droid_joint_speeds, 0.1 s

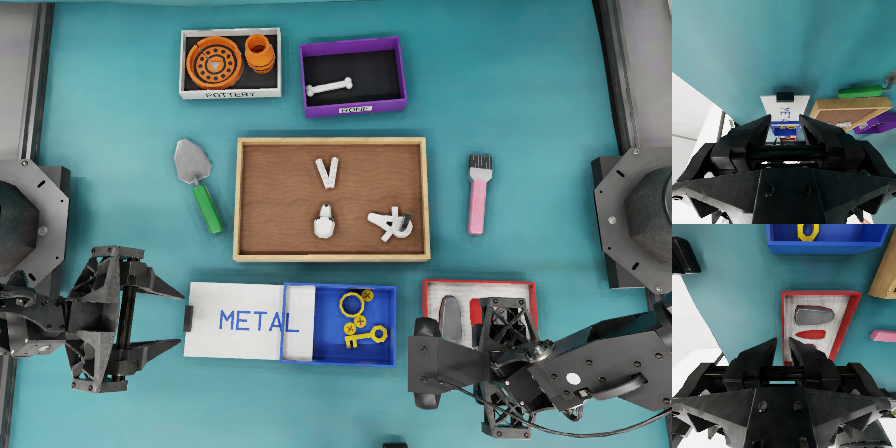R joints 33 9 34 0 46 37, -183 -193 35, -2 1 -100, 100 -6 -2, 19. L joints -36 -17 58 34 28 120, -123 202 86, -4 -50 -87, 100 -6 -1, 47. Camera -128 -3 673, 20 0 -98, -2 -100 0

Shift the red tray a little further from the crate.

[-0.01, 0.04, 0.01, 0.00, -0.05, -0.01, 0.73, 0.00, 0.00, 0.00, 0.00, 0.00, 0.00, 0.26]
